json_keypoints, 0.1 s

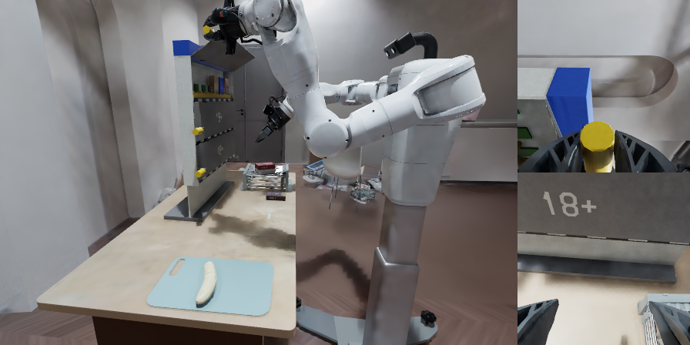R 515 -250 275, 71 5 -71, 8 -100 1, 66. L 610 90 636, 87 -50 -1, 1 0 100, 20. Camera 317 903 447, 17 -95 -27, -98 -17 0
{"right": {"points": [430.0, -256.1, 359.5, 511.4, -207.2, 274.5, 518.2, -292.8, 275.2]}, "left": {"points": [505.6, 150.1, 636.8, 609.8, 90.3, 656.2, 609.6, 90.4, 616.1]}}

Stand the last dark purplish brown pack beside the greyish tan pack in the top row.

{"right": {"points": [424.6, -256.4, 338.8, 498.3, -208.0, 246.8, 505.1, -293.7, 247.3]}, "left": {"points": [505.5, 150.0, 636.7, 609.7, 90.3, 653.9, 609.5, 90.3, 618.2]}}
